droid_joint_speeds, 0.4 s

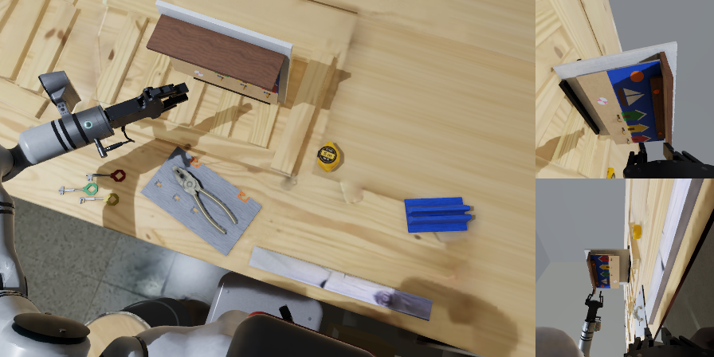R joints -58 124 -114 -54 -56 -87 99, 81 -19 27, 72 69 -5, -3 -5 -100, 20. L joints 2 -87 71 71 57 71 -177, 407 305 190, 72 -66 -21, 6 -24 97, 31. Camera 173 51 794, 21 7 -97, 32 -95 0

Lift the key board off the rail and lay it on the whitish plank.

[0.07, -0.11, -0.24, 0.00, 0.27, 0.12, -0.09, 0.69, 0.08, -0.29, -0.04, 0.16, -0.05, -0.22, -0.02, 0.54]
